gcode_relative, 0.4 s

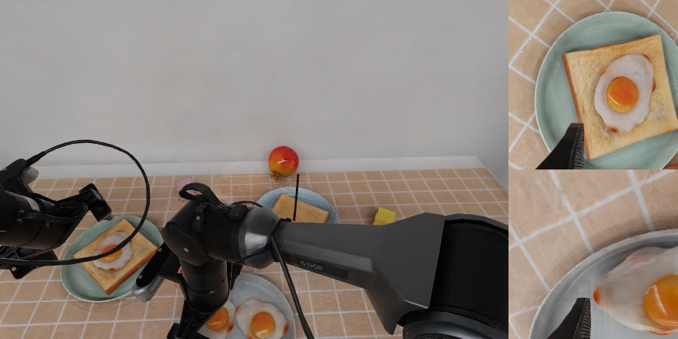R 232 84 38, 0 2 -100, 93 -37 -1, 96. L 314 293 135, 50 0 -86, 55 -77 32, 95. Camera 18 22 544, 73 -1 -68, -1 -100 1

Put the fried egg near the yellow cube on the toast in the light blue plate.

T1 G91 G1 X-0.7 Y-1.0 Z-10.2 A-0.2 B0.0 C0.0 S96.8
T2 G91 G1 X0.0 Y0.0 Z0.0 A0.0 B0.0 C0.0 S96.2
